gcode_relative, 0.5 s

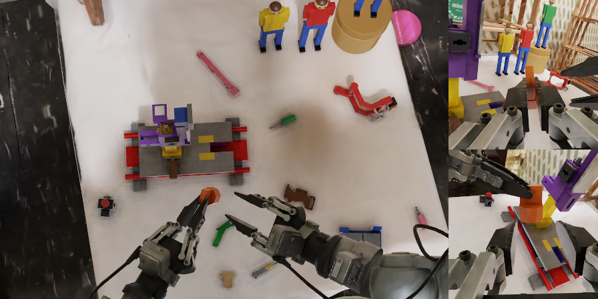R 293 -35 178, 67 65 -37, 74 -55 38, 40. L 315 16 179, 71 -70 -11, -65 -71 27, 8. Camera 107 33 1359, 23 -6 -97, -25 -97 0

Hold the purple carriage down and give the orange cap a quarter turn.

T1 G91 G1 X2.3 Y-0.9 Z2.8 A-0.2 B-0.1 C0.1 S39.9
T2 G91 G1 X1.1 Y0.3 Z2.7 A0.1 B-0.1 C-0.2 S0.0
